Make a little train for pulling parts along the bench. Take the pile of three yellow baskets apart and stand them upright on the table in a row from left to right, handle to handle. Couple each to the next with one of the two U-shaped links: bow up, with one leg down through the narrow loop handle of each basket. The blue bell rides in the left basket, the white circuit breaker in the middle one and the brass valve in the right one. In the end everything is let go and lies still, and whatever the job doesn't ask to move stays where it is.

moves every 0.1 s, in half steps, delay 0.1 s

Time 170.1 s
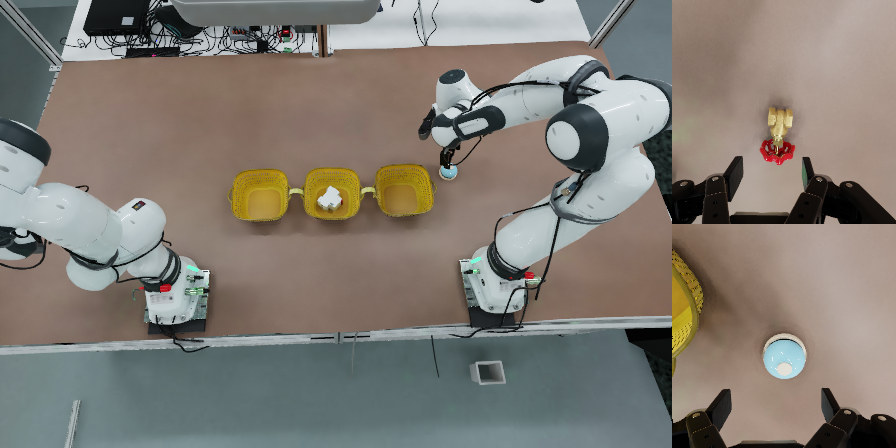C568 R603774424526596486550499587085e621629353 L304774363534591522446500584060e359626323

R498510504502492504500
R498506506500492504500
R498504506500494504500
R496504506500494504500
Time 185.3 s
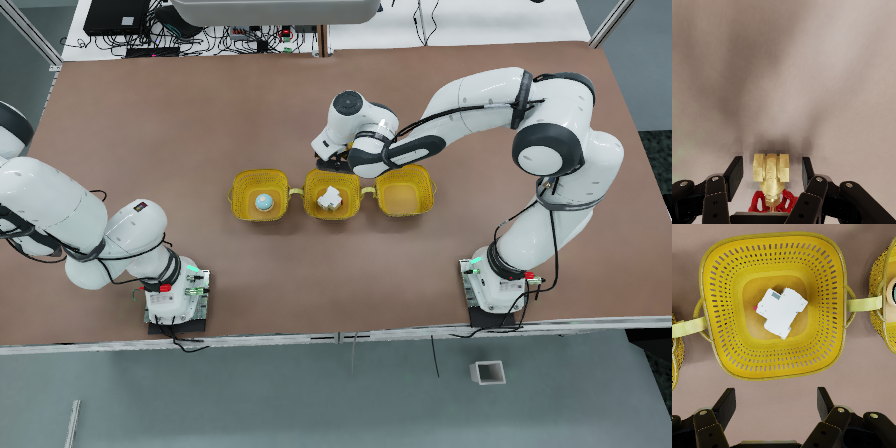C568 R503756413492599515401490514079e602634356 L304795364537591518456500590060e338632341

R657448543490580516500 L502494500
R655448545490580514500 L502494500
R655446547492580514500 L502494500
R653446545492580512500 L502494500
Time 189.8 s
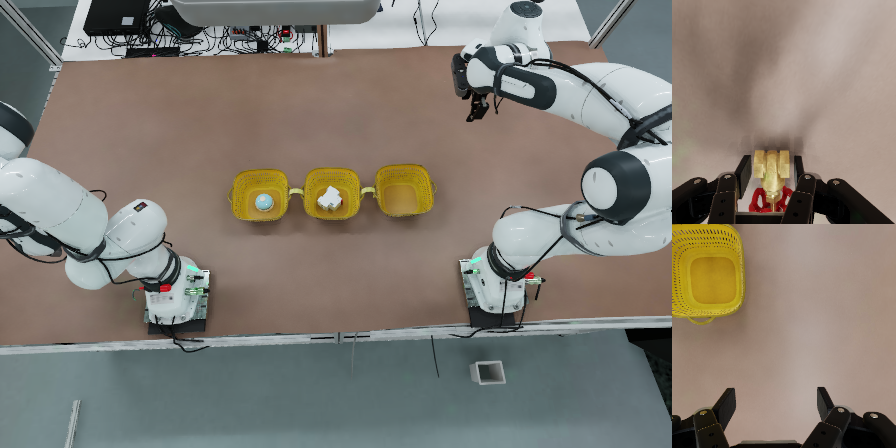C568 R603728441497600504496495600079e629626325 L304795364536591519456499590040e338632340

L500500500498500500465
L500500500498500498465
L500500500498500498465
hold
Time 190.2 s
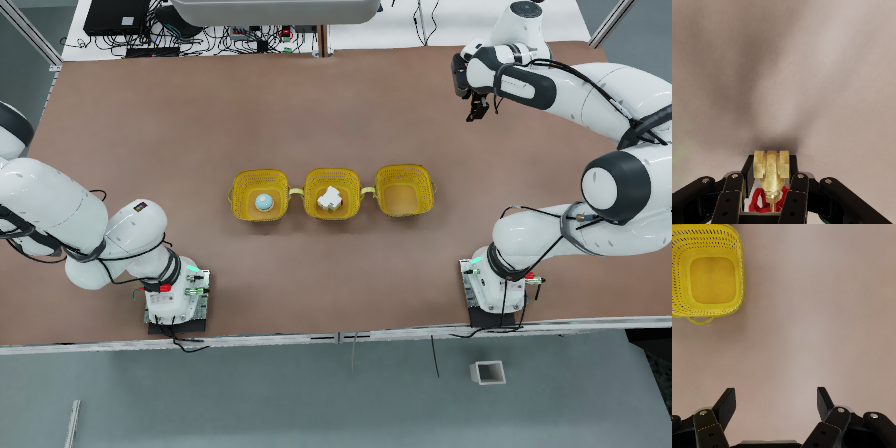C568 R603728441497600505496495600079e629626325 L304795364536591519455499589035e338632340

hold
hold
hold
hold
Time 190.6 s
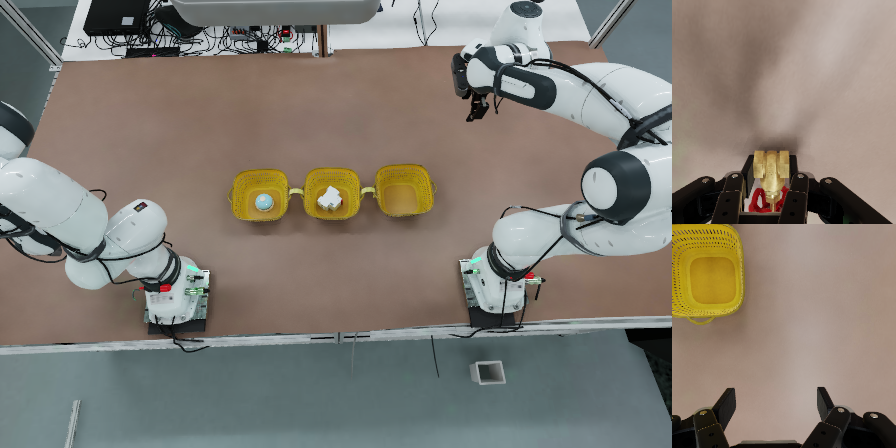C568 R603728441497600505496495600079e629626325 L304795364536591518455500589035e338632340

hold
L500486498
L502472498
L509458524
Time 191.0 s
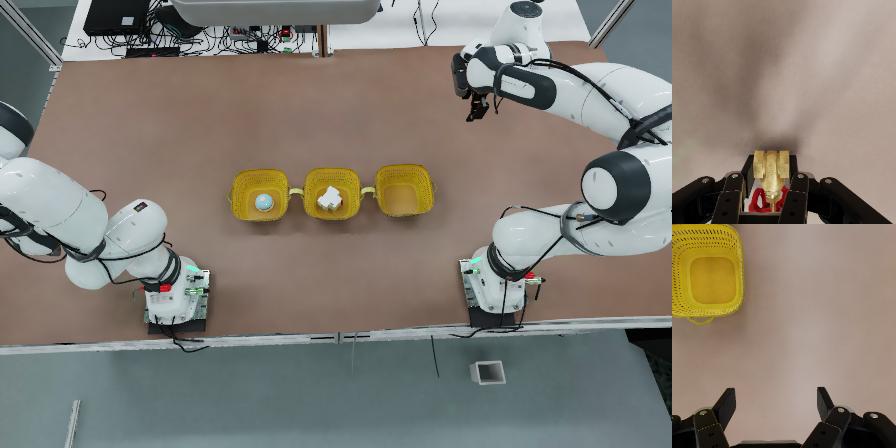C568 R603728441497600505496495600079e629626325 L304795364537591517456501590035e339632340

L518446555
L543436605506502504490
L564432642506506504490
L597432671506510504490
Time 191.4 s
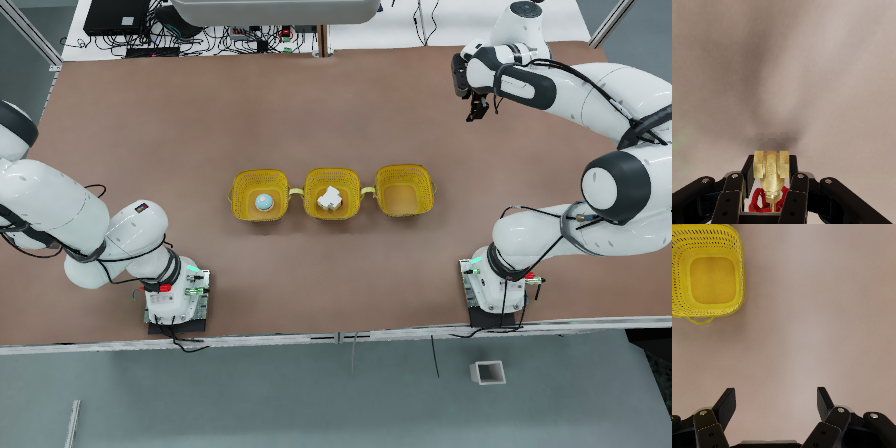C568 R603728441497600505496495600079e629626325 L305790371538591515456503590035e342630340

L620434686506510504490
L644436683508512504490
L655440675508512504490
L665444659508512504490
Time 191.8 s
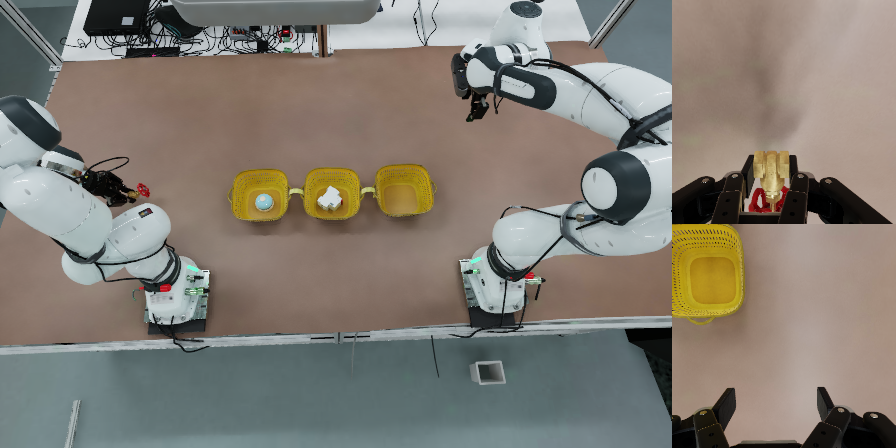C568 R603728441497600505496495600079e629626325 L323783398538592512464503593035e352628341

L669448647508512504490
L680452630508512504490
L686454618508512502490
L697456602508514502490
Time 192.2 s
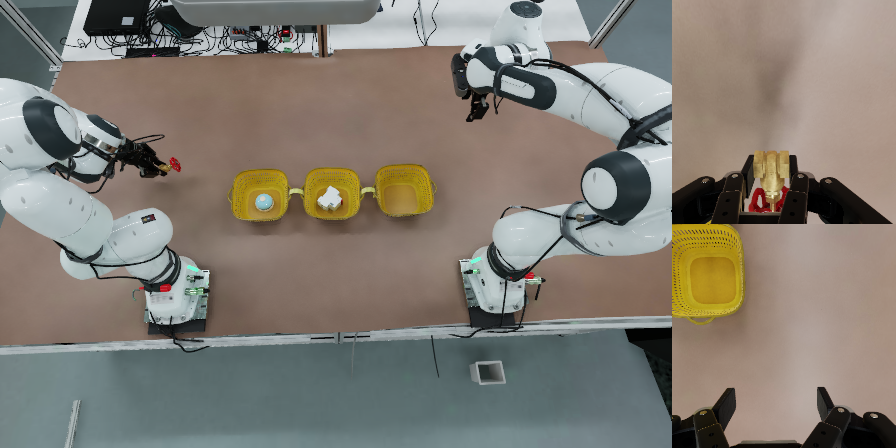C568 R603728441497600504496495600079e629626325 L350777420538592508472503596035e359628343

L701458590506514500490
L708460576506514500490
L712466569506514500490
L718472555506514498490
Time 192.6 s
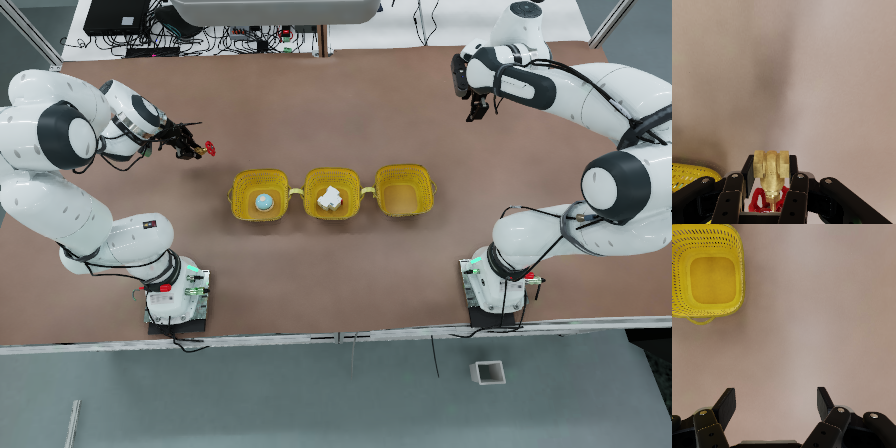C568 R603728441497600504496495600079e629626325 L382771433537593505482502598035e366628345

L721478545504514498490
L721482531504516498490
L721484523502518498490
L724484513502518498490
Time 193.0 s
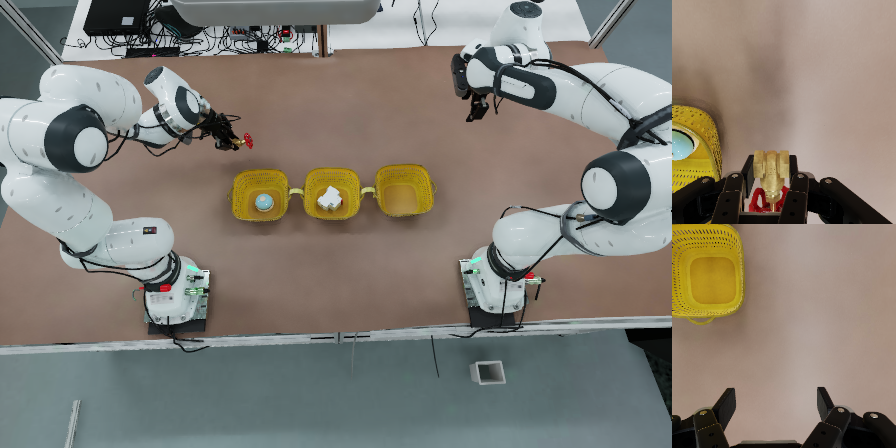C568 R602728441497600504496495600079e629626325 L416767437538593502491501600035e371629349

L726484505502518498490
L728486493504516496490
L731486485504516494490
L731488471502516494490
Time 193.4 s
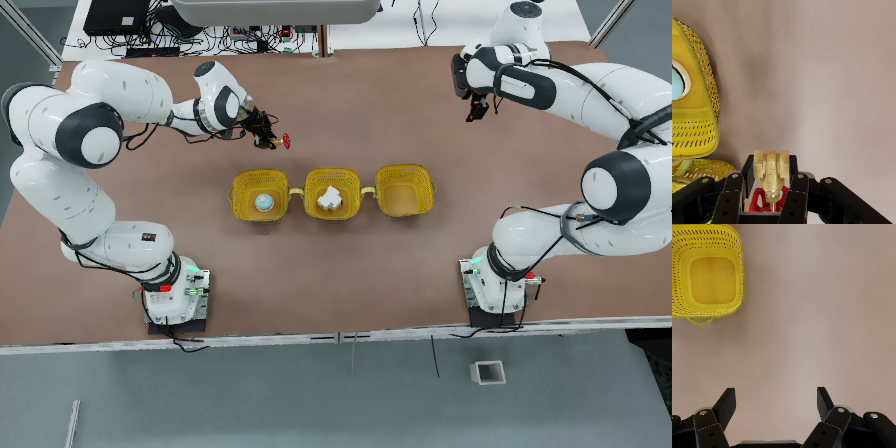C568 R602728441497600504496495600079e629626325 L450764435537593498501501600035e377633356

L729488463502516494490
L730488455502516494490
L728490451502516492490
L726494445502516492490
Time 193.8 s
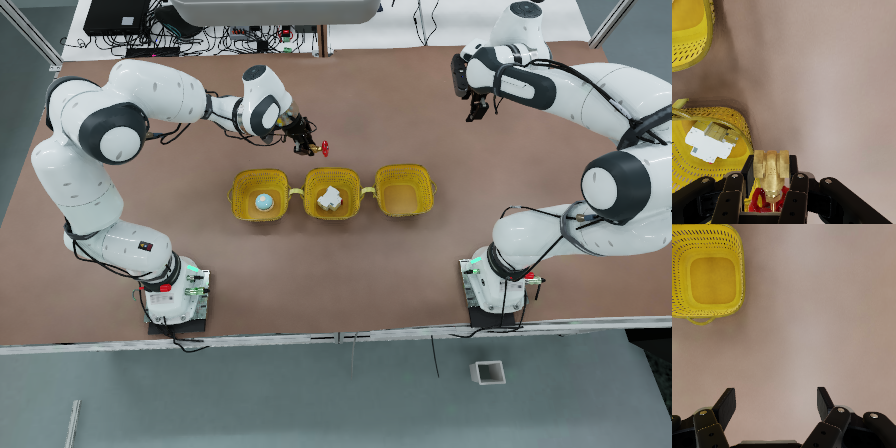C568 R602728441497600504496495600079e629626325 L484763427537593495511501599035e387638363

L724496439500516492490
L722500431500514494490
L721504423500514494490
L715510417500512494490
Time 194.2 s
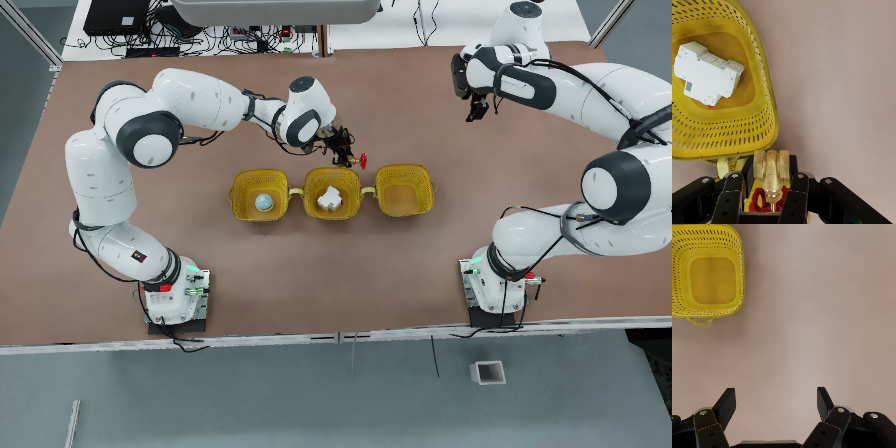C568 R602728441497600504496495600079e629626325 L516764415538592493519500598035e402647367

L711516415498510494490
L670536435498506496490
L633552456
L589588485
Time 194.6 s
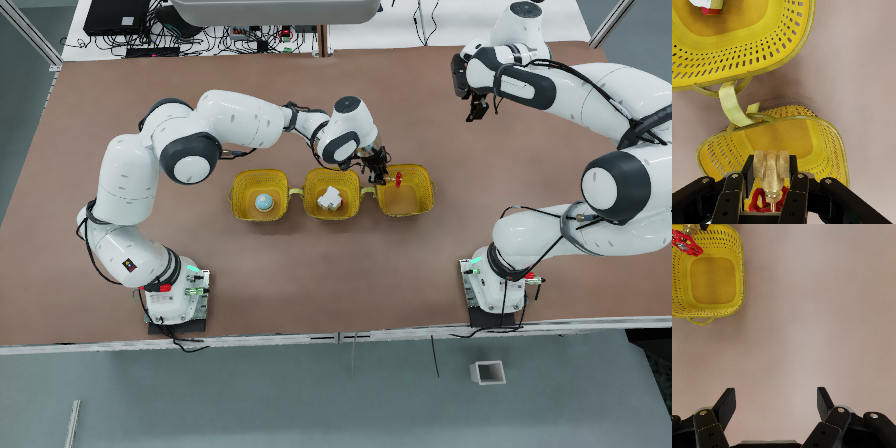C568 R602728441497600504496495600079e629626325 L544769400537592490525500597035e418660366

L560614502
L544610509498498494490
L542598511500498492490
L540562507500500490490
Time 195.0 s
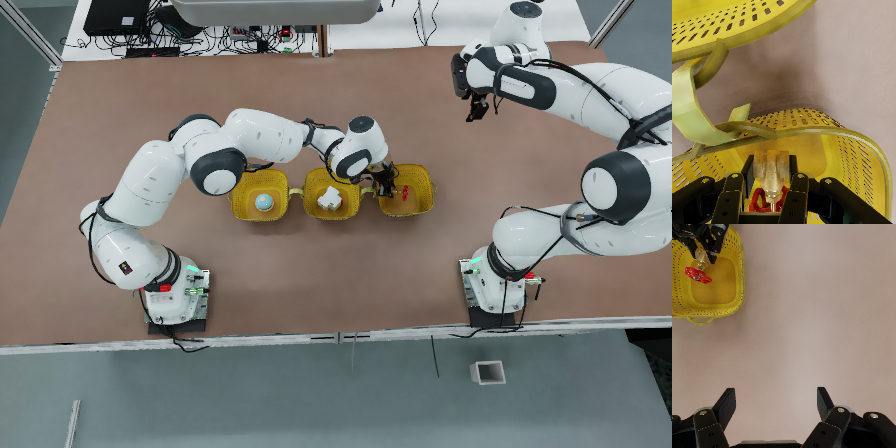C568 R602728441497600504496495600079e629626325 L550787398536593490524502597035e427673366

L538532505502502490490
L532500505502502492490
L500500500500500500490
hold
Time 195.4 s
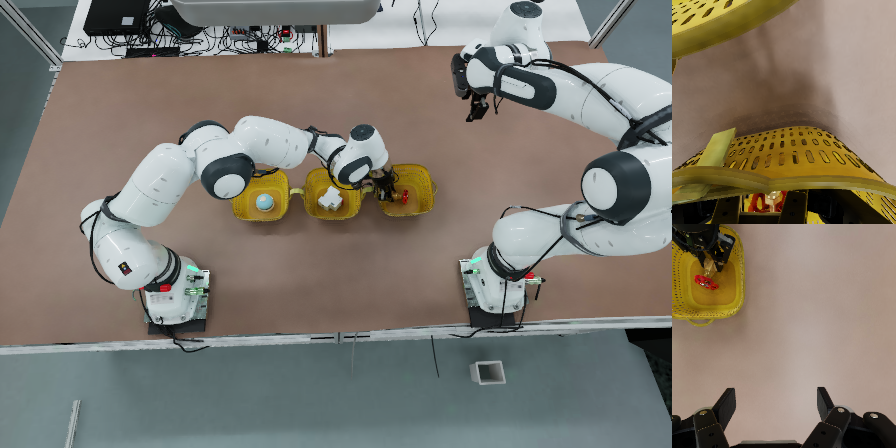C568 R602728441497600505496495600079e629626324 L552794398536593490524501597035e430679367

hold
hold
hold
L498500498500500500515
L498500498500500500515
